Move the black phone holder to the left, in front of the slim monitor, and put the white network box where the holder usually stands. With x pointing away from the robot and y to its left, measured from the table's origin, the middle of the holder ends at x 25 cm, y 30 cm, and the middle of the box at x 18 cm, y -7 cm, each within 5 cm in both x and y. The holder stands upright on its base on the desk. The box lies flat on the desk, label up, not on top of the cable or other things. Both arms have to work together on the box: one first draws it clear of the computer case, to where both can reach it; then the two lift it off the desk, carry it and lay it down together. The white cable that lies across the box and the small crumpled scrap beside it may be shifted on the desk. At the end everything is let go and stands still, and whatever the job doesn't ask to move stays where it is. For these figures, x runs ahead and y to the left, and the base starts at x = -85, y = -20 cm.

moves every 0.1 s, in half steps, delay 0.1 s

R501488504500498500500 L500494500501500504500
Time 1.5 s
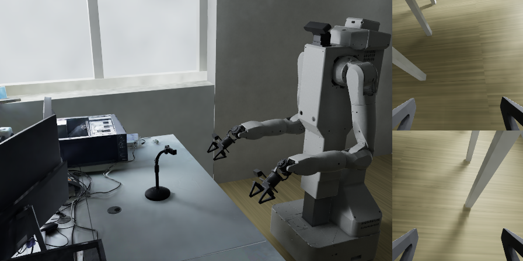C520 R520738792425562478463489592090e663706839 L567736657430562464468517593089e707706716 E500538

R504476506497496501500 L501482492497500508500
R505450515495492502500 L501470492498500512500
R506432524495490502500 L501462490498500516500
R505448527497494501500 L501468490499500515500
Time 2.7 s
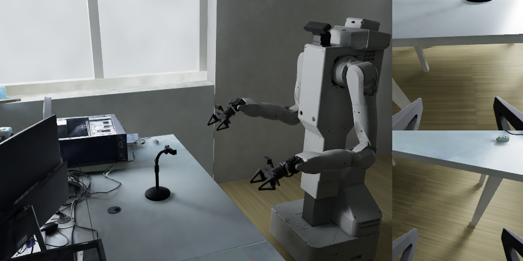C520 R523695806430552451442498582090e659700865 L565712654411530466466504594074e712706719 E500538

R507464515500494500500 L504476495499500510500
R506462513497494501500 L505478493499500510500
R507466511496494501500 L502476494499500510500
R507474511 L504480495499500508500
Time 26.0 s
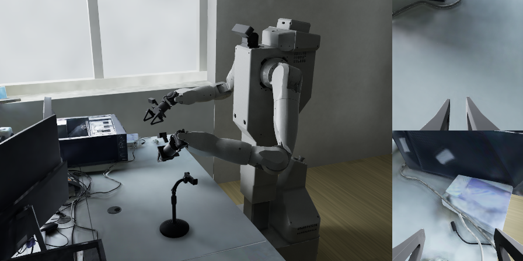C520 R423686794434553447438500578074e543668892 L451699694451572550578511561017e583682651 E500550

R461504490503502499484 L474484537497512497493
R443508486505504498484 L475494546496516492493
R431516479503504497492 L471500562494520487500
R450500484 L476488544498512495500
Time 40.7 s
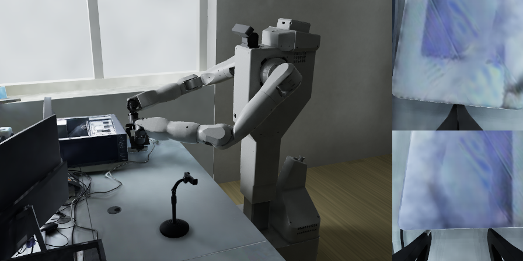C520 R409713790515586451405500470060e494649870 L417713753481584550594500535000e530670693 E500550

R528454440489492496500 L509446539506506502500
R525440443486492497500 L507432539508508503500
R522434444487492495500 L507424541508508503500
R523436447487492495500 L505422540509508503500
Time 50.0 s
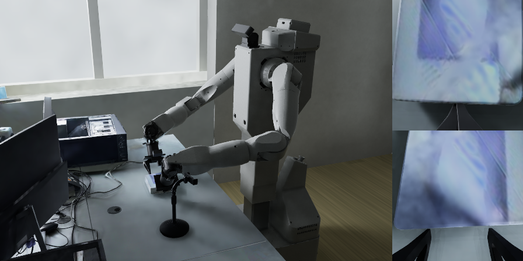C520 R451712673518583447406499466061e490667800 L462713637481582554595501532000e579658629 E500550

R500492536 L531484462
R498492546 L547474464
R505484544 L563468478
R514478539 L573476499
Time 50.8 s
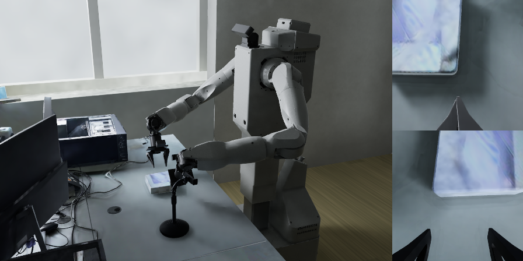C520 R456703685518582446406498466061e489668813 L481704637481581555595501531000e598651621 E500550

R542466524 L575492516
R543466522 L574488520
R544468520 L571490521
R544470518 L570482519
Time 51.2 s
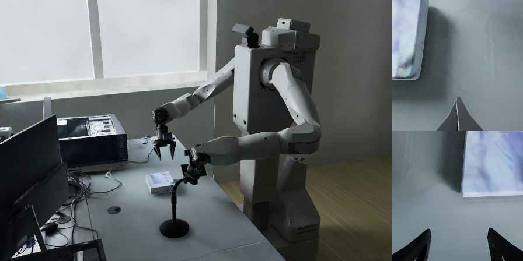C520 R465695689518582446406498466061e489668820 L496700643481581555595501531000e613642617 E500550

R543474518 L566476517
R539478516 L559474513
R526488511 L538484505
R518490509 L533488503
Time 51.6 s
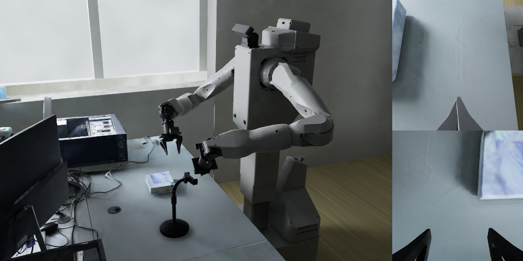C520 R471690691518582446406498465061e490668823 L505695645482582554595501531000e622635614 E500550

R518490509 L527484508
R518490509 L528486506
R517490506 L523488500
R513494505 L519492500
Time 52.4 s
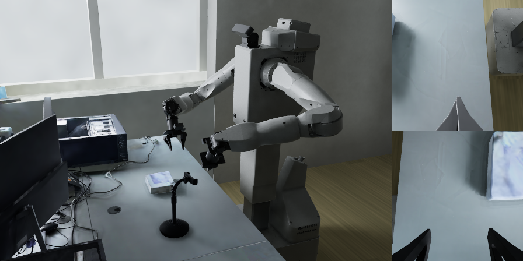C520 R476686693518582446406498466061e490668825 L512690648482582555595501531000e628625612 E500550

R507500505e495494507 L508500496
R499502504 L503504499
R499504502 L501504498
L501504498
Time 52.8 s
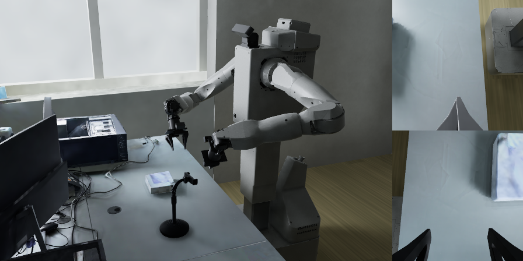C520 R477686694519582446406500466061e490668826 L513689648482582554595501531000e629623612 E500550

L501504498
L501504498
hold
hold
hold
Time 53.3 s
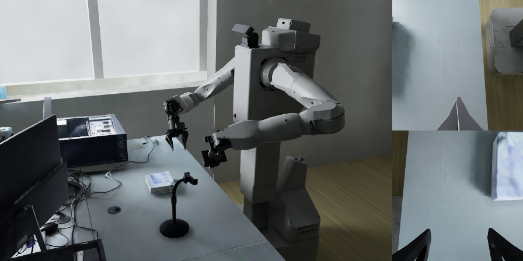C520 R477687694519582446406500466061e490668826 L513689648482582554595500531000e629623612 E500550

hold
hold
hold
hold
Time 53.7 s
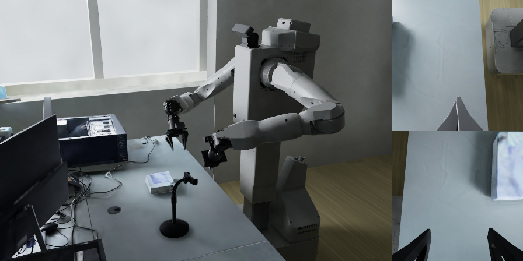C520 R477687694519582446406500466061e490668826 L513689648482582554595500531000e629623612 E500550

hold
hold
hold
hold
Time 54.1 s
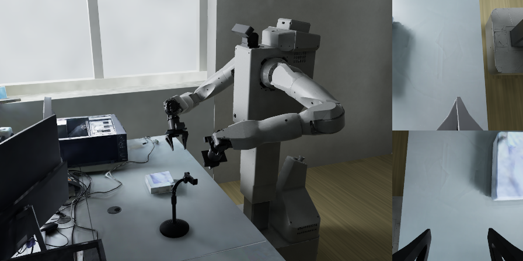C520 R477687694519582446406500466061e490668826 L513689648482582554595500531000e629623612 E500550

done
